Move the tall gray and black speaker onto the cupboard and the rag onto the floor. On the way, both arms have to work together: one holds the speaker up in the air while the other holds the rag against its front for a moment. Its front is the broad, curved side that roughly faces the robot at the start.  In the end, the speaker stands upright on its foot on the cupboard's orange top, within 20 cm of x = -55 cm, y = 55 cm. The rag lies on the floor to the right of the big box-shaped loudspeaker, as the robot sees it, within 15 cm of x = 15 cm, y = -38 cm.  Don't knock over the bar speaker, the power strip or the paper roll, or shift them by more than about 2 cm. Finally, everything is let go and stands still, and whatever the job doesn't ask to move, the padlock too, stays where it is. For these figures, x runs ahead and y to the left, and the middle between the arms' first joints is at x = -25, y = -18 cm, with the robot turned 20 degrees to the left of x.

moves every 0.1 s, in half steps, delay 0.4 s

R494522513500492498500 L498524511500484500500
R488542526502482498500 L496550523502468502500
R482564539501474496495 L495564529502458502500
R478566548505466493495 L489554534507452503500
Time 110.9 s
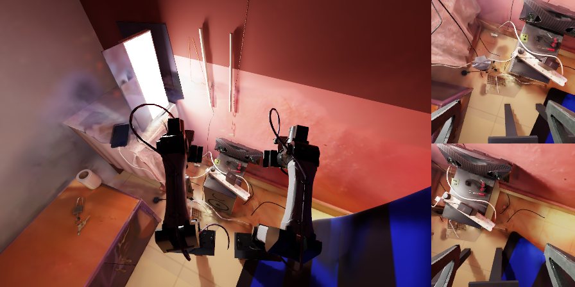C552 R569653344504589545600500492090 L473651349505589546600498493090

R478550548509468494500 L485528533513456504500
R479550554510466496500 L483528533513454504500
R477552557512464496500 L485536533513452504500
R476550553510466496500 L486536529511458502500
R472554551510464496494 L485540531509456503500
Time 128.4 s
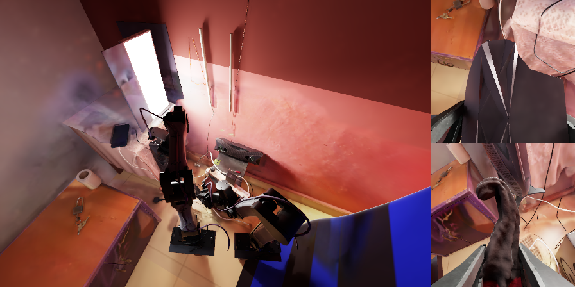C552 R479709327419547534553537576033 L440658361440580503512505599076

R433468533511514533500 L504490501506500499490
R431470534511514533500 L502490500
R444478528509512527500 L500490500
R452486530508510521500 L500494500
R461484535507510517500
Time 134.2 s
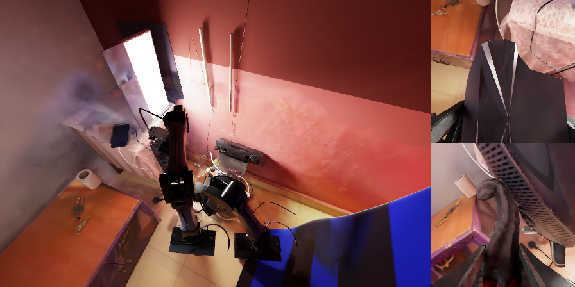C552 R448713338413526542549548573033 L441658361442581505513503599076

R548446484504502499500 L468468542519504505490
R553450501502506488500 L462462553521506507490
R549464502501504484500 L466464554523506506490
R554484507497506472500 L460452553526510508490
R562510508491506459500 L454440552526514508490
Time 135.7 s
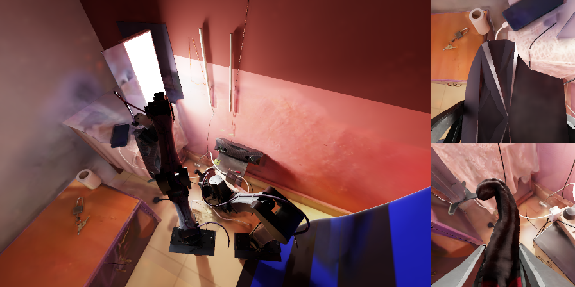C552 R486705344442555560581529551033 L425642363437577508528513595076

R561494514481504481500 L446454527531510503490
R542488509486500488500 L453454532533508505490
R541490505484500488500 L451448532536508506490
R546494507482500487500 L448452531536508506490
R559490515479504485500 L439454526536506506490
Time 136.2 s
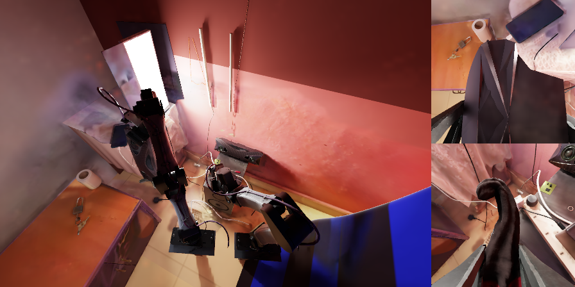C552 R504707351461570560591520536033 L416637360437577509532515593076

R540488510484500490500 L446458529534504507490
R541496501482500491500 L444454530536504508490
R548506498480504491500 L444454528536506508490
R563506504478508489500 L440456516534506509490
R545504503483504493500 L449456521534506509490
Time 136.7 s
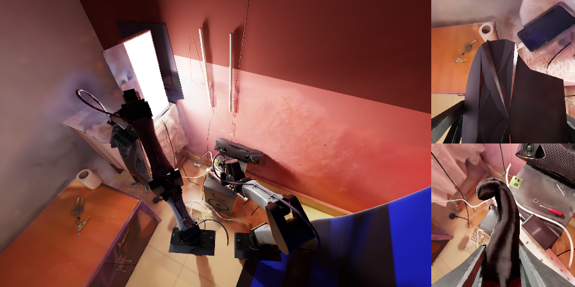C552 R517705356474577558596514525033 L408634355437577509531515594076

R544508499483504493500 L446454519534506511490
R550512494481508495500 L444450519536506512490
R564514497481514495500 L439450512536506512490
R546510496485508496500 L444452519535506515490
R545510492486508498500 L444452517535506515490
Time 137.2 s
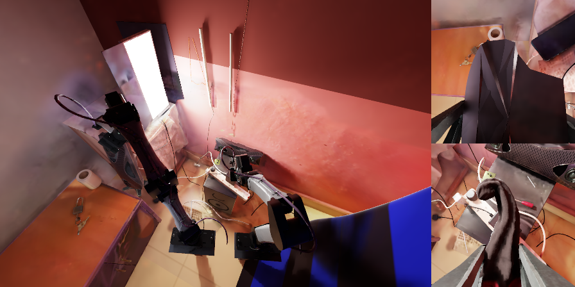C552 R531706358486583554599508513033 L399633349437577507529515595076

R549514490486510500500 L442452516535506516490
R563518490484516503500 L435450509537504518490
R543514491488510502500 L440448516538504520490
R541516489488510504500 L439442514538506522490
R544518487489510506500 L441432512541506526490
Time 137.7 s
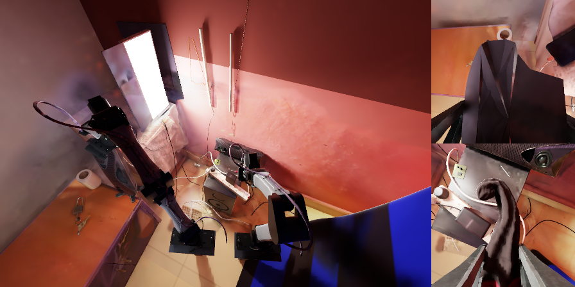C552 R547709358499588547600503497033 L392633340439579505526514595076

R558524482487516506500 L436428505543506527490
R540522483489510508500 L441428512541506530490
R534526482489508508500 L440426508542506532490
R539530481489510508500 L442418506542506534490
R553538479489516508500 L437412496542504536490
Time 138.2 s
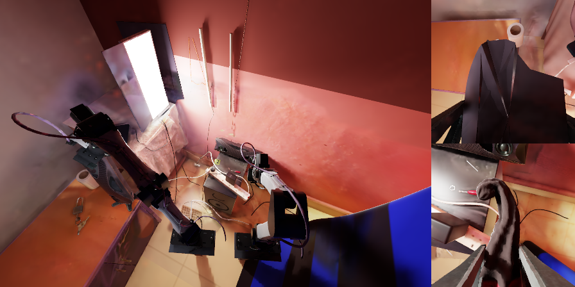C552 R561712356507590543598501482033 L386636331442582501523515596076

R536532486491510510500 L440410506541506538490
R531538489493508509500 L440410506539506538490
R533546489493510509500 L438410506539506540490
R542556487493514509500 L433410499539506540490
R529546489495508509500 L436414506539506540490
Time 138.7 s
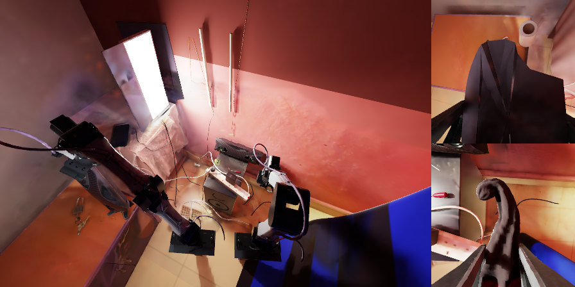C552 R577718352514593534593500464033 L379638320445583498518515597076

R521552492495506507500 L436414505537506540490
R519560495497506507500 L436418506535506541490
R525576492495510507500 L433418501535506541490
R515562493497506507500 L435418509533506541490
R508564499499504506500 L434420507533506541490
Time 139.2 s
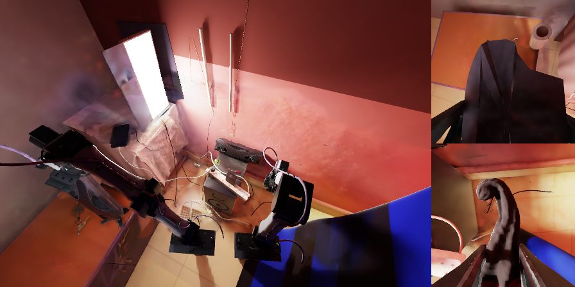C552 R587726349517594529588499453033 L375638310445584496514513598076

R505568503501504506500 L432424505531506541490
R506586499501506508500 L429436498531506538490
R500570498499504508500 L432438505529506538490
R494568501503504508500 L430438505527506540490
R491570510505502505500 L430440505527506540490
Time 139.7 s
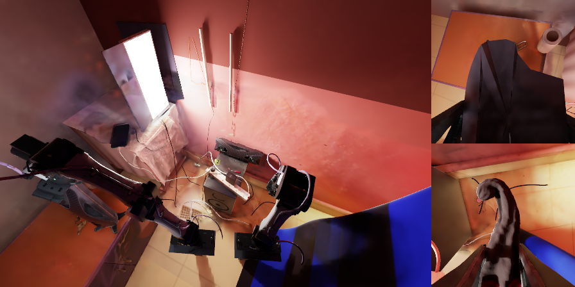C552 R593738346518595524584497446033 L372636302444583496510512599076

R491586506503502508500 L427440500527504540490
R488574502501502508500 L432428503528506544490
R491570508505502507500 L431426501526506544490
R495568519509502505500 L429430500526506544490
R495582519507504505500 L428432496526504544490
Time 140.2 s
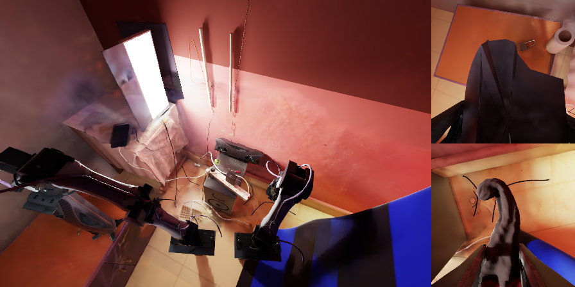C552 R595756344518596520582496443033 L370639293447584493505511599076

R492568513505502507500 L429432502524506545490
R492568511505502507500 L427434500524506545490
R492572511507502505500 L427434498522506545490
R489588510505504507500 L425434490522504545490
R484574503503502508500 L424436496522506545490
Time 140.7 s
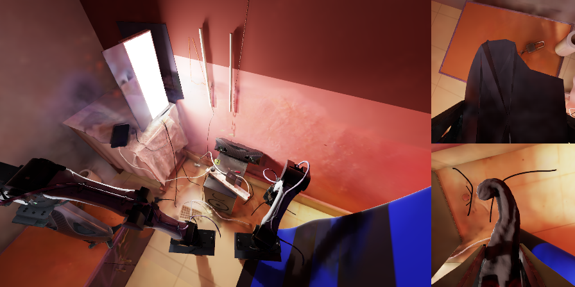C552 R596770342518597519580496441033 L368639285447584491501511599076

R486572502503502508500 L427436512521508543490
R489574506503502508500 L428436528519512543490
R489590506503504508500 L427436536522512545490
R484574499501502508500 L431432538522512545490
R479574493500502510500 L433430537522512545490
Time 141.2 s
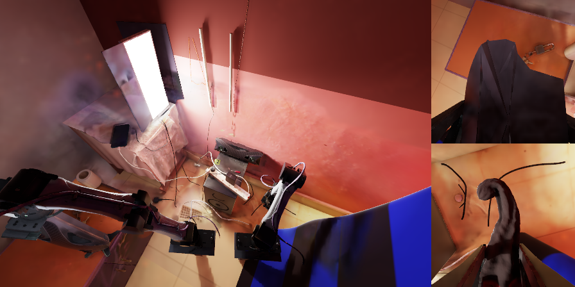C552 R596784342519596518579496438033 L367639277447584489496511599076

R481578495500504510500 L433428535520512545490
R483592497502504510500 L435430533520510545490
R480576491500502510500 L438432529517510544490
R475576486498502511500 L441438524513508540490
R478580489498502511500 L450444516510506535490
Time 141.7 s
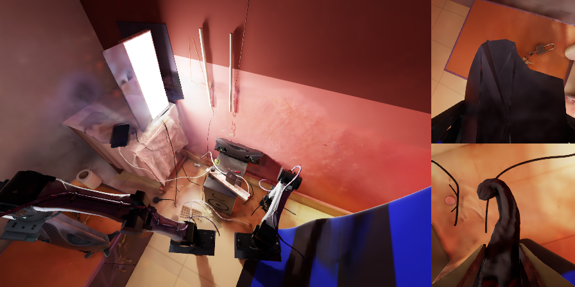C552 R597798342520596519577497436033 L366640277447584490497509599076

R481592493500504510500 L461450510507502529490
R475578486498502511500 L468456505504500526490
R472568480496502511500 L474460500502500522490
R473558482496502511500 L478464500501500520490
R476556488498502511500 L484470499501500516490
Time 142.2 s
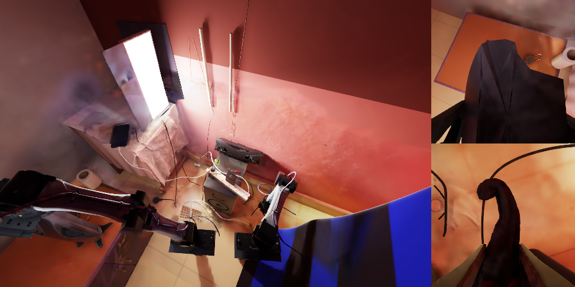C552 R599814343520596519575497434033 L362636280440580498500503600076

R473552482496500513500 L489476498500500512490
R470546479494500513500 L493484497499498508490
R468540477492500513500 L496496499
R466536479494500513500 L498504498
R466534479494498513500 L498508498
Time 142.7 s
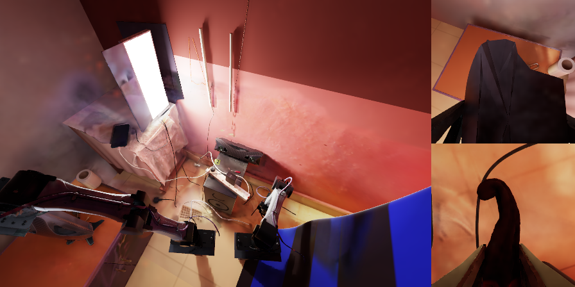C552 R599825343522596519573497432033 L359633281434575499500501600076

R466536477494498513500 L500506500
R466536477492498513500
R466532477494498513500
R466524479494498513500
R466520479494498513500 L500496500
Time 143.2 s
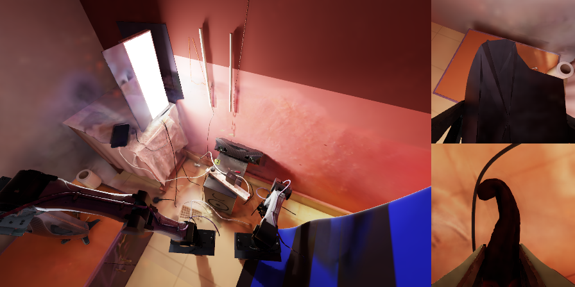C552 R600830342522596519572497431033 L358631281432573499500501600076

R466518481494498513500 L500496500
R468516481494498513500 L500496500
R466516479494498513500 L500496500
R468516481494498513500 L500496500
R474512488498498511500 L500496500
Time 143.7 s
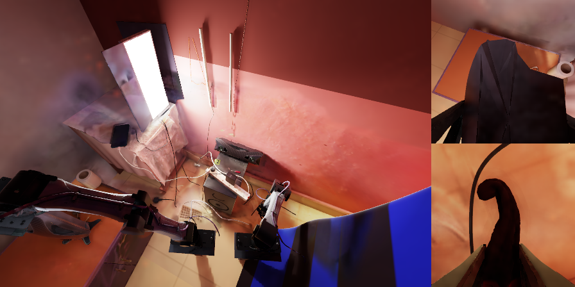C552 R599832342522596519572497431033 L358632281432573499500501600076

R483506497499498506500
R493500505
R499498508
R501496508
R501496508
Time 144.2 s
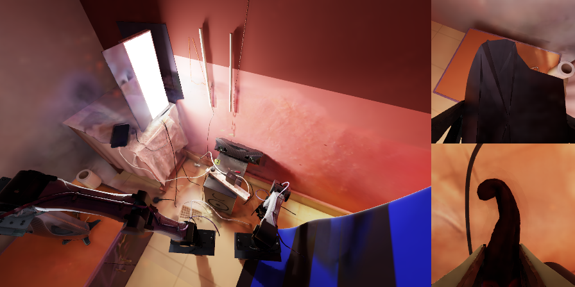C552 R596834338517597515572498431033 L358632281432573499499501600076

R501496506
R503498504 L500504502
R503496504 L500504500
R505496503
R505498503
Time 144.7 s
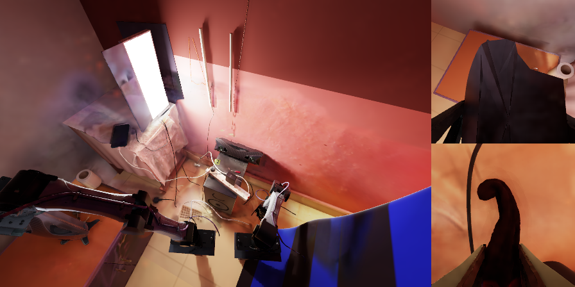C552 R596834338516597515572499431033 L358631281431573499499501600076

R505498503
R505498503
R503498504
R503498504
R503498504
R504510501 L498510498499504494490
R504522501 L495518495499506492490
R506532497 L491528493500508488490
R497544482 L482550489499510482490
R487546468495500505500 L480566489500512476490
R484546464493500505500 L482572491500514474490
R487538468493500505500 L489570492501514471490
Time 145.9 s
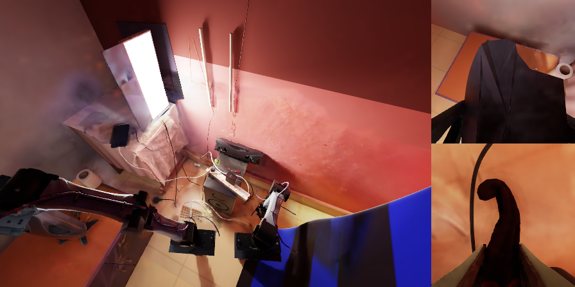C552 R598835343518596519572500431033 L359628280430571499500502600076

R490532475495500505500 L495568495500516478490
R492524477494500503500 L496552499501512482490
R492518477494500503500 L494542503502510486490
R490516473494500503500 L493534505502506489490
R490514473494500503500 L493534505504506489490
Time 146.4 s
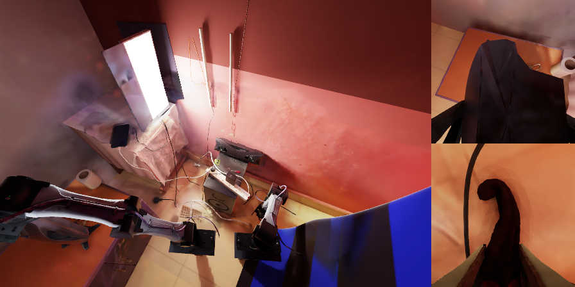C552 R597841341518597518572500431033 L356634278435576501505503600076

R490514473494500503500 L492534503504504489490
R490514473494498503500 L492534503504504489490
R490514477494498503500 L494532501502504489490
R493508485 L498522500501502492490
R497502496 L502510500
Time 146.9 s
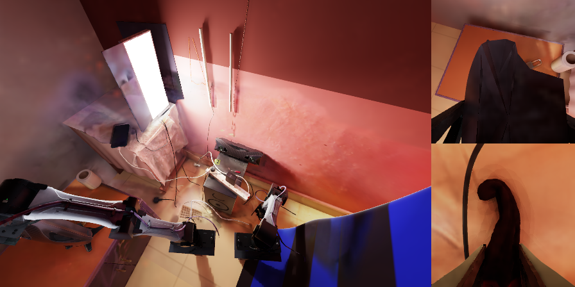C552 R597842341518597518572500431033 L356636277437578503508503600076

hold
hold
hold
hold
hold
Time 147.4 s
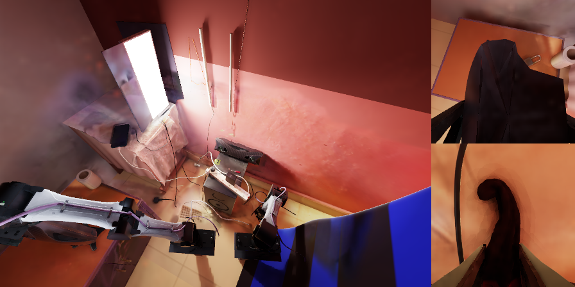C552 R596843339517597517572499431033 L355640278441580504510502600076

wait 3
L502508500
L502518498502502498490
L500528498501502496490
L502520498
L496486499500502510490
L496492499499502508490
L496496501499502508490
L496496501499502506490
L494502499
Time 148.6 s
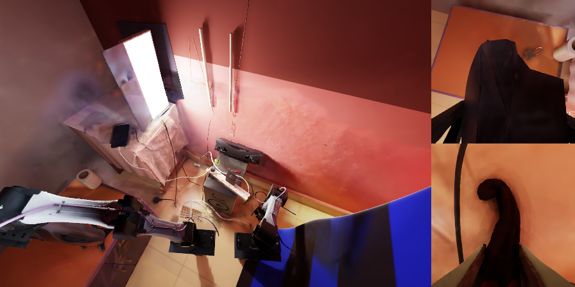C552 R596843339517597517573499431033 L356647277446584505510500599076

L494508499
L494508499
L498508500
L496508499
L498508498
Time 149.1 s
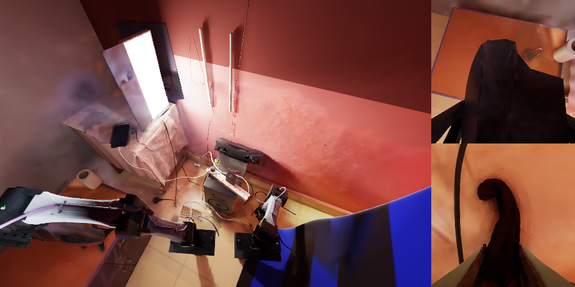C552 R596843339517597517573499431033 L356647277444583505511501599076

L498508500
L500508500
L500508500
L500508500
L500508500
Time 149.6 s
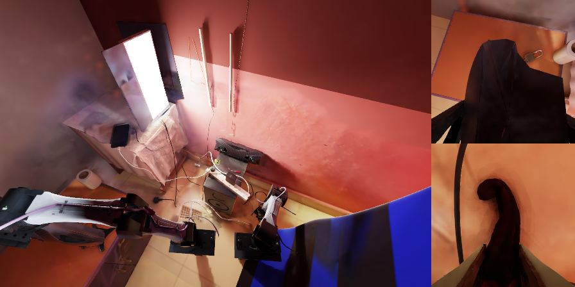C552 R596843339517597517573499431033 L355647277443582505511501599076

L502508500
L502508500
L502508500
L502508500
L502508500
R502500500500502500532 L502508500502498498514
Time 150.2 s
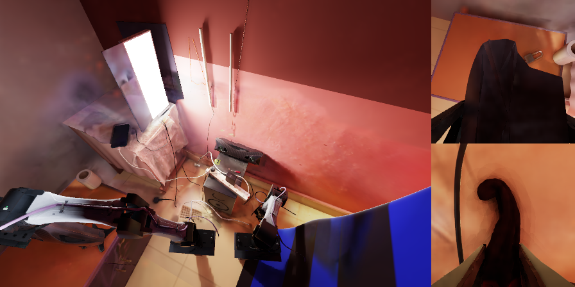C552 R596843339517597517573499431033 L355647277442581505511501599076

R502500500500502500532 L502508500502498498514
R502500502500500500518 L502506500502498498513
R503500504 L508506499
R503500504 L508506501
R505500505 L508506501
